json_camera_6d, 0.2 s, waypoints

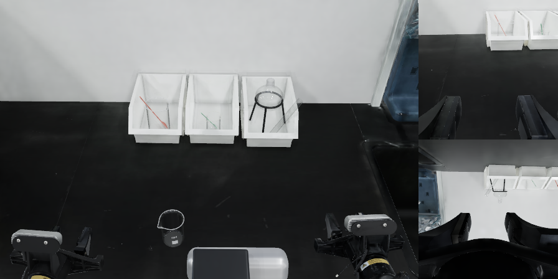R 271 160 856, -8 -49 87, -100 6 -6, 42. L -265 181 825, 9 -49 86, 100 6 -6, 42. Camera 843, 0 -75 -66
{"right": {"position": [0.271, 0.160, 0.856], "rotation": [0.020, 0.872, 0.490, -0.997, 0.057, -0.060], "gripper": 0.042}, "left": {"position": [-0.265, 0.181, 0.825], "rotation": [0.024, -0.867, -0.498, 0.996, 0.064, -0.064], "gripper": 0.042}}

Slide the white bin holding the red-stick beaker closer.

{"right": {"position": [0.271, 0.124, 0.851], "rotation": [0.018, 0.852, 0.524, -0.997, 0.058, -0.059], "gripper": 0.042}, "left": {"position": [-0.263, 0.169, 0.820], "rotation": [0.019, -0.852, -0.523, 0.995, 0.067, -0.073], "gripper": 0.041}}
